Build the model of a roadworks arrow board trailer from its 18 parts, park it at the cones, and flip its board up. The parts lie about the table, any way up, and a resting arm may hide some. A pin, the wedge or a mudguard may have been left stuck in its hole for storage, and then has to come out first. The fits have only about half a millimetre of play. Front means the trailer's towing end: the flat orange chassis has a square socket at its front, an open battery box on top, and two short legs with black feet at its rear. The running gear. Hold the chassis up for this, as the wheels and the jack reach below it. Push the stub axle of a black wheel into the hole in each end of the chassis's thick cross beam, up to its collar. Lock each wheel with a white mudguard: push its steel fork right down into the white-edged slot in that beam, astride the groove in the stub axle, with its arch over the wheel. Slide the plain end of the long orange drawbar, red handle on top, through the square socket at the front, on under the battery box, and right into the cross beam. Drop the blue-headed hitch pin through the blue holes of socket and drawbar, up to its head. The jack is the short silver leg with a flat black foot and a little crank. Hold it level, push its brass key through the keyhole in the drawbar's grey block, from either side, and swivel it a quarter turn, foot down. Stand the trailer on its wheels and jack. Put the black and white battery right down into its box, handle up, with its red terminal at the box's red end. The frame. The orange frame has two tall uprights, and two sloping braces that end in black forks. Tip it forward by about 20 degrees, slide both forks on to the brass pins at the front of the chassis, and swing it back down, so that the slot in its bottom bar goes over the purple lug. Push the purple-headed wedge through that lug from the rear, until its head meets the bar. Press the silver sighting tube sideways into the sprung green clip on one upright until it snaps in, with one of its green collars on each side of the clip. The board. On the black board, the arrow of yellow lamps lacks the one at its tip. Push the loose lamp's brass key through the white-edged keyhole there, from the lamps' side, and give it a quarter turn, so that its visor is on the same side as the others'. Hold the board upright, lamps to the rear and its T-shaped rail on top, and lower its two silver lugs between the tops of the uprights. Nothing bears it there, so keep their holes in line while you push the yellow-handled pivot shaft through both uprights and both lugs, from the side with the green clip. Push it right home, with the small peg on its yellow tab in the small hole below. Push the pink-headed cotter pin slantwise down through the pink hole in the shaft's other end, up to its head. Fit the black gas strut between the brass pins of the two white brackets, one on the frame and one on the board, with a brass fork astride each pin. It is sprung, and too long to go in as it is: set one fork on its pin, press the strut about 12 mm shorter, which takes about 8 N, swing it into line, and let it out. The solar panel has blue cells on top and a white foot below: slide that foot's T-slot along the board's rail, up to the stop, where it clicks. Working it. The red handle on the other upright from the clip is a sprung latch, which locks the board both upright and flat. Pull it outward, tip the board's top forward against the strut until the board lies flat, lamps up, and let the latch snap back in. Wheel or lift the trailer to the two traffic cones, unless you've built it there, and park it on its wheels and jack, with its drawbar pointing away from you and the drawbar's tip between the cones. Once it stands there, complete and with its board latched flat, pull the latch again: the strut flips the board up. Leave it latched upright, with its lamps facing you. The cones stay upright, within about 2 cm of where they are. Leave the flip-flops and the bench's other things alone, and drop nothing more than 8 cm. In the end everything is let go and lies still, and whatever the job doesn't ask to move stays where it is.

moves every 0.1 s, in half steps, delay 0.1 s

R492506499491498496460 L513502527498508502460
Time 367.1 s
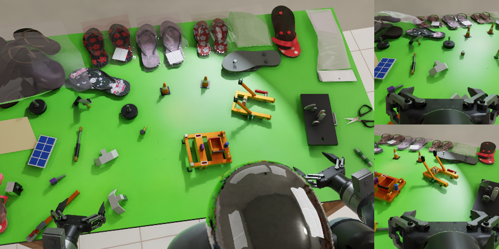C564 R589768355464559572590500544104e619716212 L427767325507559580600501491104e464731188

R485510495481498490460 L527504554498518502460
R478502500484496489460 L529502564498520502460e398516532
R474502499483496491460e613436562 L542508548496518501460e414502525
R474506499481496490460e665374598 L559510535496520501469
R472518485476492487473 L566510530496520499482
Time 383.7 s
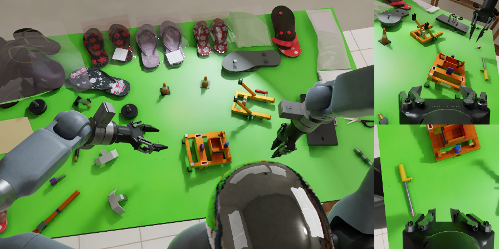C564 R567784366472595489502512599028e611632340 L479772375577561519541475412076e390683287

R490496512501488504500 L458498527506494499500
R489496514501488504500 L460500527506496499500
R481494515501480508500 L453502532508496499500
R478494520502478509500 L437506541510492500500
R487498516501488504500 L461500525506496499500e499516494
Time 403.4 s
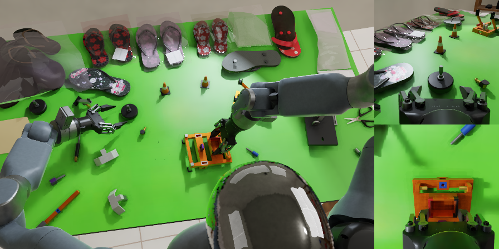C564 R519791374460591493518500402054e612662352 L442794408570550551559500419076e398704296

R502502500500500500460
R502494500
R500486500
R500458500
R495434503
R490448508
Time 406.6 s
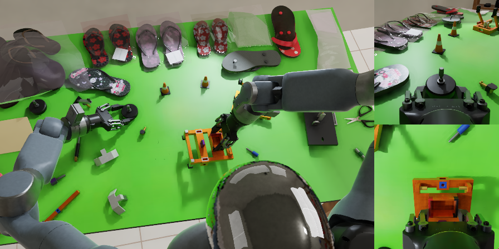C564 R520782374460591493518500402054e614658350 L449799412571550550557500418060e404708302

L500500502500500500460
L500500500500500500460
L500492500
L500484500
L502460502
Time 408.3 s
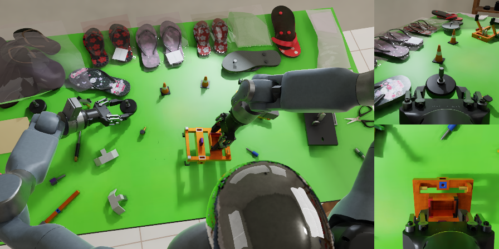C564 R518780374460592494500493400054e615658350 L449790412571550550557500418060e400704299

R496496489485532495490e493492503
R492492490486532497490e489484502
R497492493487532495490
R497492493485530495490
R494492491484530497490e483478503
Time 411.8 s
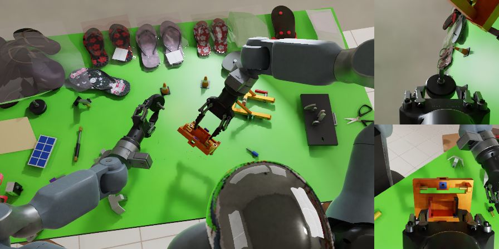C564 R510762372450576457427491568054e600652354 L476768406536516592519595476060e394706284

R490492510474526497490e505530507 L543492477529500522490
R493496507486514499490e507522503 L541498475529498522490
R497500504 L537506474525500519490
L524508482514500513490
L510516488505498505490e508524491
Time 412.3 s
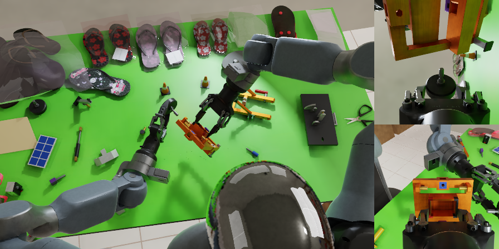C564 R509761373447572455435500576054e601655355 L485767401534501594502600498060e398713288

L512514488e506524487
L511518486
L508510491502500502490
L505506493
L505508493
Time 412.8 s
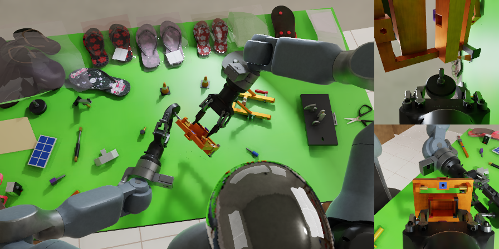C564 R509761373447571455435500576054e601655355 L488769398534500594501600500060e400717287

L506510491
L508508491
L508508491e504514489
L505506493e502512488
hold
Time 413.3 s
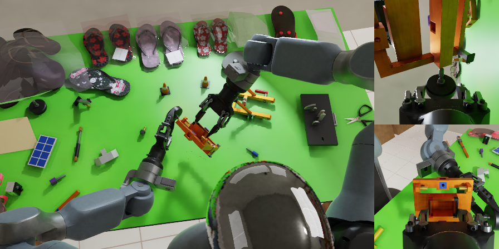C564 R509761373447571454435500576054e601655355 L489772396534500594500600499060e401719286

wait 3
L503498496
L505498493
L508498489
L510500488
L508500489
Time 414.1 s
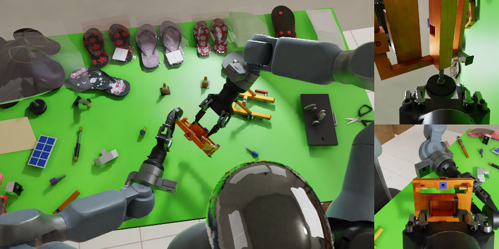C564 R509761373447571454435500576054e601655355 L490771395533500594500600500060e401720285

L508502489e501510486
L510500490e501512484
L506502489
L508500489
L507500493
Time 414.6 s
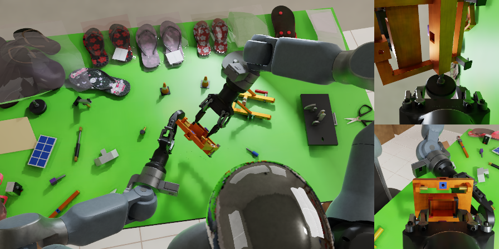C564 R509761373447571454435500576054e601655355 L492771393534500594500600500060e401722283

L503500496
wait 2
L508500491
L515500484
L515500486
L512500488
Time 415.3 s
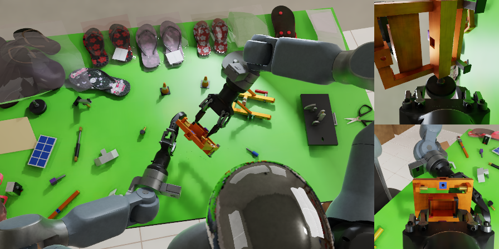C564 R509761373447571454435500576054e601655355 L493771391533500594500600500060e401723282

L510500488e503512484
L513500486e503516482
L508500491
L507500493
L508500491
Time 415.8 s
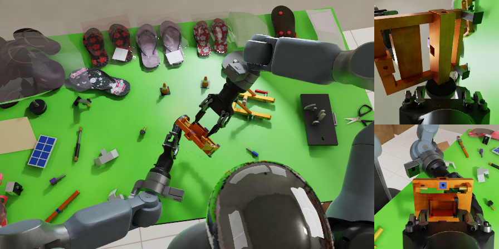C564 R509761373447571454435500576054e601655355 L495771389534500594500600500060e402725280

L508500491
L505500495e503510486
L505500497e502510488
L505500497
L505500497
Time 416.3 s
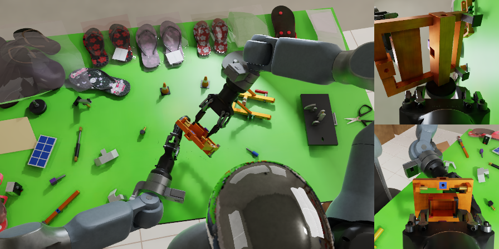C564 R509761373447571454435500576054e601655355 L496771388533500594500600500060e402726279

L505500497
L505500497
L505500497
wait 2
L502500498500502498514
L502500498500502498507
L502500500500500500505
hold
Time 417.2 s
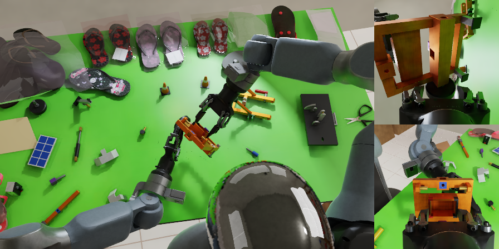C564 R509761373447571454435500576054e601655355 L496772388534500594501600499066e402726278

hold
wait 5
L497498493
L495498485
L488500467
L482504454
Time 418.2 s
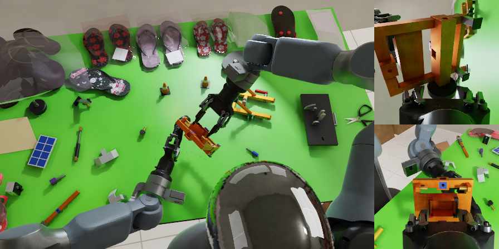C564 R509761373447571455435500576054e601655355 L496771385534499594501600500066e401725276

L479506449e486498446
L477508451e486498443
L468500474498488487510
L466486498499478473510
L455486510500476469507
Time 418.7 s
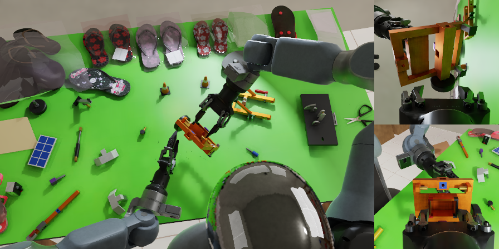C564 R509761373447571455435500576054e601655355 L490769377527496596511599501074e400727266

L445492512499476471500
L430502517497474473500e519528455
L428504517497476471500e519530453
L420508516497476471500
L419510518499476473500
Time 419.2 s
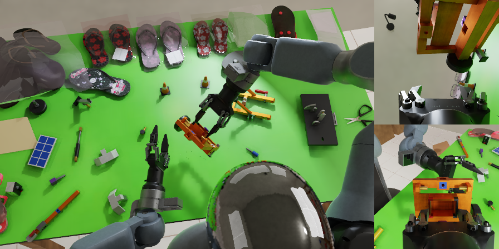C564 R509761373447571455435500576054e601655355 L475766381505492600538592505075e405734259

L445508512499484486500
L445512510499484486500
L428512515498480477500
L441512513499484484500
L441510513499484486500e512512480
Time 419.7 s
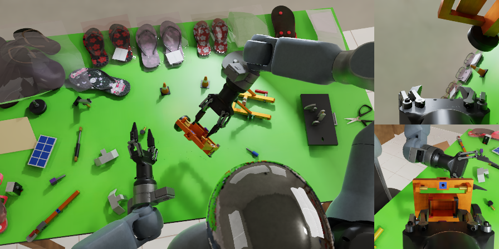C564 R509761373447571454435500576054e601655355 L461767385489492599552584513075e407737255

L430514515498482479500e515516476
L437512513497484481500
L437514513497484483500
L428516513498482479500
L435514512499484484500
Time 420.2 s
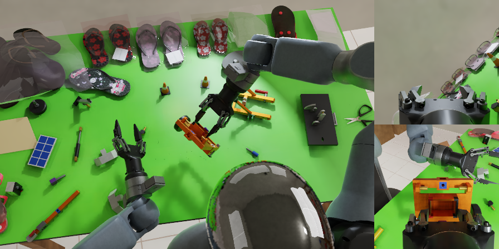C564 R509761373447571454435500576054e601655355 L446768389474496596565573520075e410739253

L437514513499484484500
L428518515498480479500
L432512514499482482500e516514491
L435514512499484482500e516514491
L426522513498482479500
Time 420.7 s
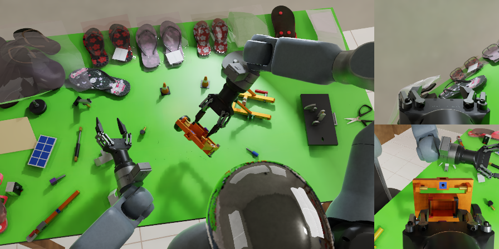C564 R509761373447571454435500576054e601655355 L432771393461502592574560531075e413742252

L433516512497484483500
L434516514497484481500
L428518517500482478500
L434514516499484482500
L432516514499484484500
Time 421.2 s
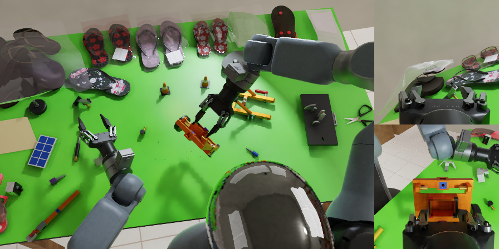C564 R509761373447571454435500576054e601655355 L416774397449511585579546541075e416745254

L428518515498482479500e523518508
L434518514497482481500e523518508
L435520510499482482500
L430526514498482477500
L435518512499484482500
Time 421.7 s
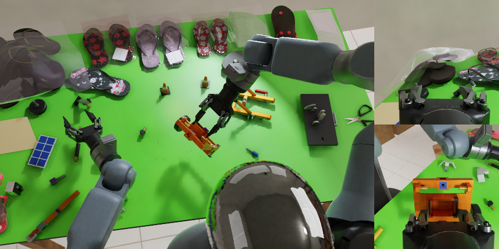C564 R509761373447571454435500576054e601655355 L401778402440522577579530553075e421748258

L434516514499482482500
L432528516498480477500
L441518513499484484500
L441524511497484481500e522510526
L435536512498480475500e528512538
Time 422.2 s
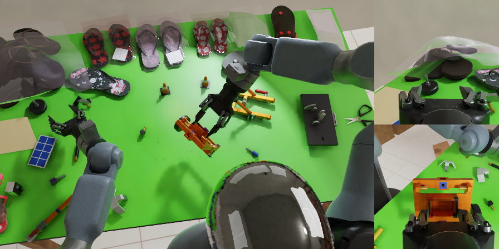C564 R509761373447571454435500576054e601655355 L387783406435533568575517564075e424750266

L443522510499484482500
L452526507497486483500
L460532509498484479500
L460528509499484482500
L469520500498490489500
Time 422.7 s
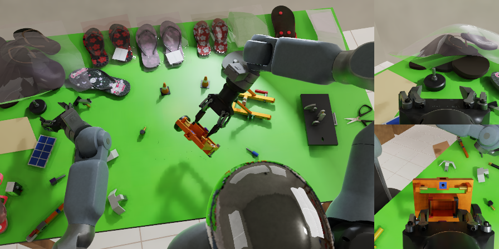C564 R509761373447571454435500576054e601655355 L377788410433545559567504574075e429751274

L476520500497494493500
L479520504499496494500
L481520505499496496500
L482518501499496496500
L484516501
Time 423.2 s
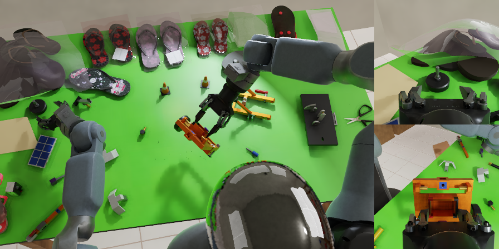C564 R509761373447571454435500576054e601655355 L373792412433548557565501576075e430751279

L484512501498496498500
L486514499
L486512499499496496500
L486514497
L490508498
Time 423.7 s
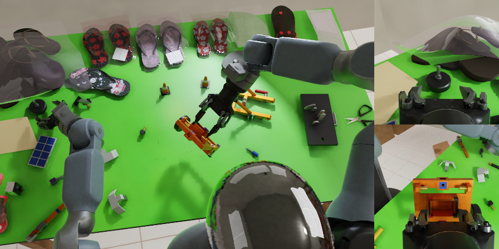C564 R509761373447571454435500576054e601655355 L371793413433549555563500577075e431750281

L493508497
L493506497
L495506495
L495506495
L495506495
L495506495
L495506495
L495506495
L495504495
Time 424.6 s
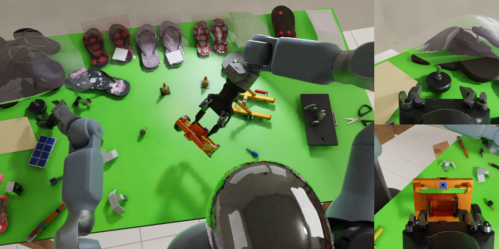C564 R509761373447571454435500576054e601655355 L371794413433549555563500577075e431750282

L495502495
L496502497
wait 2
L489508506
L477516514500502498500
L472518521
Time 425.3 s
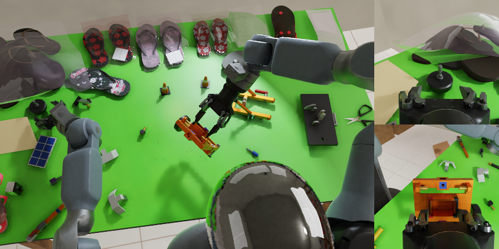C564 R509761373447571454435500576054e601655355 L369795414434550556564499577075e430749283

L468522520
L479518516
L486514508
L497506506500500502460
L499500504500500502460
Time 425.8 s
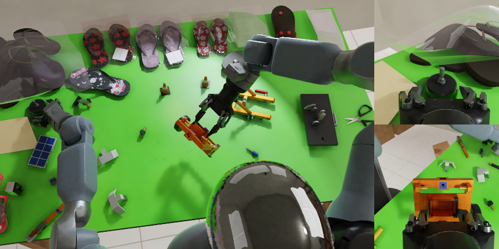C564 R509761373447571454435500576054e601655355 L363799418433550555563499577065e430747287

L504500503500500500460
L502500500500500500460
L502500500500500500460
L502500500500500500460
L502494500
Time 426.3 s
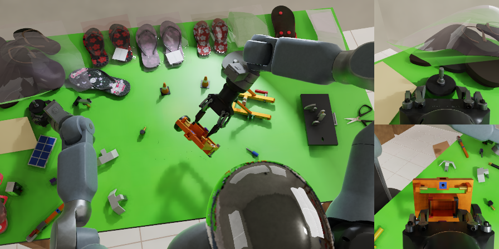C564 R509761373447571454435500576054e601655355 L363799418433550555564500577060e430747287

L502486500
L511480484
L516478468
L520484469
L513486486
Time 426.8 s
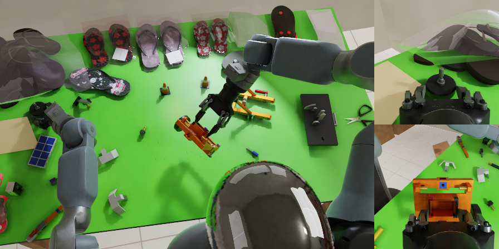C564 R509761373447571454435500576054e601655355 L367796413433550555563500577060e429749283

L508488489
L507490483
L509492483
L506490487
L504490491
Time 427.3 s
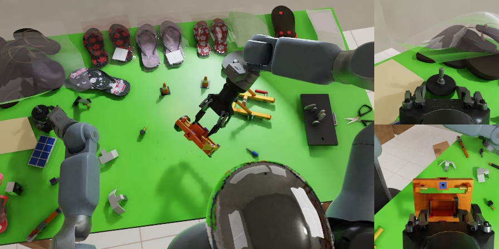C564 R509761373447571454435500576054e601655355 L369794409433550555564500577060e429750278

L504492491
L506492491
L504492491
L501494492e508506491
L501496496e509506496
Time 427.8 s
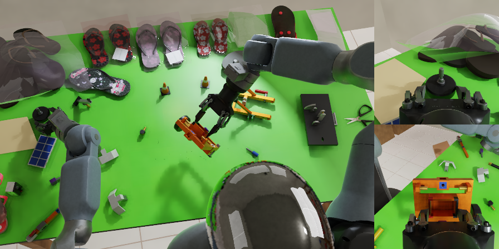C564 R509761373447571454435500576054e601655355 L370793407433550555563500577060e429751275

hold
L500496502
L498496500
hold
hold
L498496502
L498496502
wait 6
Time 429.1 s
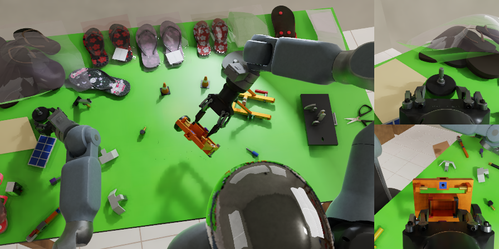C564 R509761373447571454435500576054e601655355 L370793407433550555564500577060e428751273

hold
L486486487498510487490
L470472476499520473490
L476454463503520472490
L515460462503522472490
L550472462501524474490e448468431
L550466460502520476490e445460435
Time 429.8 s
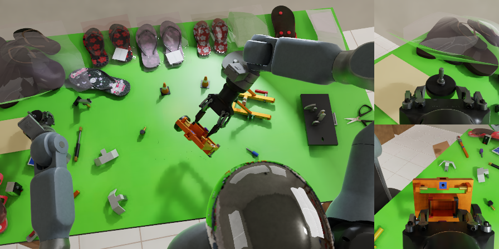C564 R509761373447571454435500576054e601655355 L371786399460564566575481564060e418746261

L541476475501514484490
L546484474499514484490
L559482468500516480490e462462452
L551478469501514482490e454450451
L556482470501516486490
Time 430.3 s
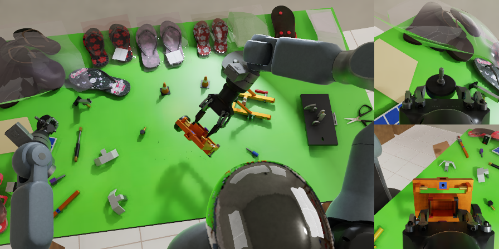C564 R509761373447571454435500576054e601655355 L383780391481568570578467553060e408737249

L565488467499516482490
L565484467500516480490e471456460
L538488481500508490490e462448473
L539492479499508492490
L567496470499514484490
